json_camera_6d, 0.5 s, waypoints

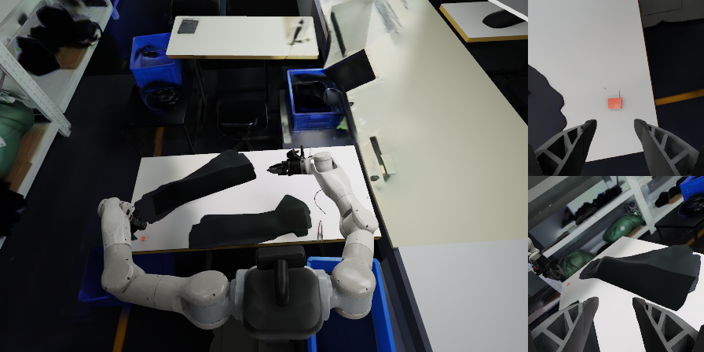R 30 -27 1306, -93 6 37, 32 -38 87, 37. L -581 262 1276, -4 55 83, -17 82 -55, 40. Camera 1271, -2 -55 -83
{"right": {"position": [0.030, -0.027, 1.306], "rotation": [-0.196, -0.922, -0.333, 0.319, -0.381, 0.868], "gripper": 0.037}, "left": {"position": [-0.581, 0.262, 1.276], "rotation": [0.985, 0.164, -0.057, -0.168, 0.820, -0.548], "gripper": 0.040}}

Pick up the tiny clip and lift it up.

{"right": {"position": [0.267, -0.004, 1.419], "rotation": [-0.145, -0.987, 0.065, 0.872, -0.096, 0.481], "gripper": 0.038}, "left": {"position": [-0.581, 0.262, 1.276], "rotation": [0.985, 0.165, -0.056, -0.169, 0.820, -0.547], "gripper": 0.040}}
